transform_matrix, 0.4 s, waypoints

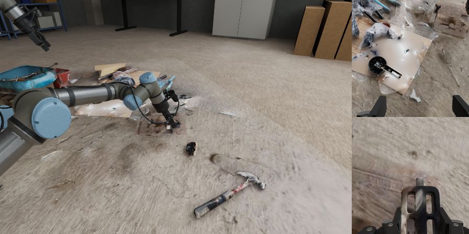R 918 5 62, 41 -1 -91, -2 -100 0, 51. L 375 378 436, 50 2 -87, 0 -100 -2, 87. Camera 561 -932 688, 33 80 -50, 93 -38 0
right matrix: 0.910 -0.021 0.415 0.918 -0.017 -1.000 -0.013 0.005 0.415 0.005 -0.910 0.062; gripper: 0.051
left matrix: 0.867 0.002 0.498 0.375 -0.007 -1.000 0.016 0.378 0.498 -0.018 -0.867 0.436; gripper: 0.087

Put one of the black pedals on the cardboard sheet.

right matrix: 0.815 0.443 0.374 0.828 0.400 -0.896 0.191 0.217 0.420 -0.006 -0.907 0.050; gripper: 0.011
left matrix: 0.869 -0.001 0.496 0.375 -0.010 -1.000 0.016 0.378 0.495 -0.019 -0.868 0.436
